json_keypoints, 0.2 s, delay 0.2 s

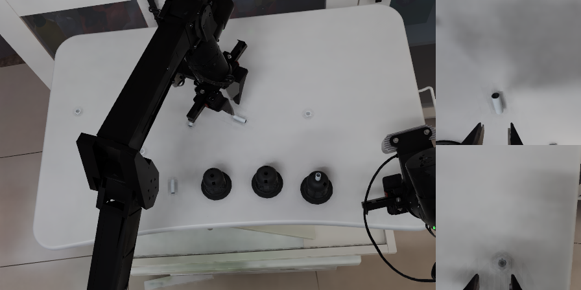R 292 -167 42, 58 16 -80, 24 -97 -2, 24. L 436 115 46, -11 -21 -97, 85 -52 2, 22. Camera 0 11 849, 40 14 -90, 5 -99 -13
{"right": {"points": [222.9, -186.3, 138.3, 287.1, -146.0, 42.7, 297.6, -188.3, 41.9]}, "left": {"points": [448.3, 139.8, 162.3, 453.6, 103.7, 46.1, 417.8, 125.5, 45.3]}}

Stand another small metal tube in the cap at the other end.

{"right": {"points": [224.6, -185.1, 139.6, 287.3, -149.0, 41.3, 296.6, -192.8, 41.3]}, "left": {"points": [448.3, 139.8, 162.6, 453.4, 103.9, 46.3, 418.2, 125.4, 45.5]}}
